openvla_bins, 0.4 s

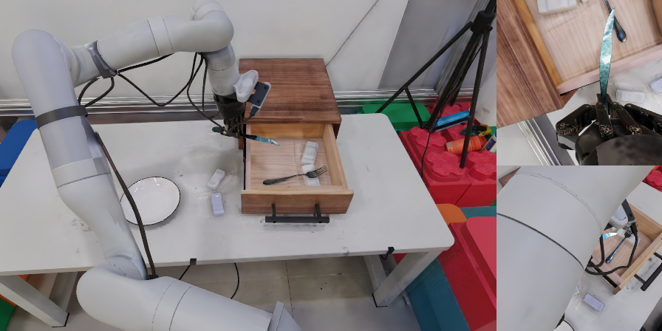R -34 -98 968, 11 50 86, -37 82 -44, 10. Camera 829, 0 -67 -74

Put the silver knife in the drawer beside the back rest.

215 121 146 153 137 118 0
